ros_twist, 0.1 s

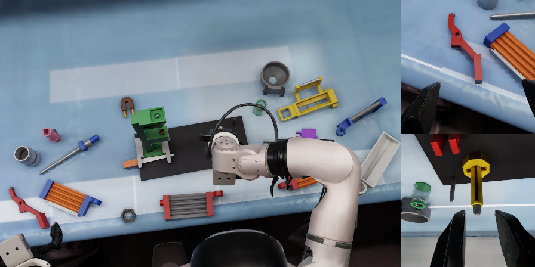R 324 -32 103, 51 -3 -86, 6 100 0, 28. L 141 390 58, 70 18 -69, 37 -92 14, 82. Camera 86 37 952, 28 -3 -96, -10 -100 0

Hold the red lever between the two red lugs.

right_twist: {linear: {x: 0.000, y: 0.000, z: 0.000}, angular: {x: 0.00, y: 0.00, z: 0.00}}
right_gripper: {position: 0.029}
left_twist: {linear: {x: 0.013, y: 0.005, z: -0.029}, angular: {x: -0.06, y: 0.01, z: 0.04}}
left_gripper: {position: 0.083}
